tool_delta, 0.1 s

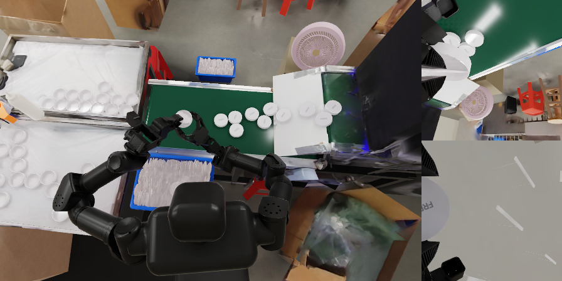R -150 950 479, -64 -61 46, -58 0 -81, 80. L -151 916 454, 55 55 63, 36 -84 41, 9. Camera 1245, -2 93 36, 100 2 0

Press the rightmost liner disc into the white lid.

R500500500500500500470 L502505481500501500499
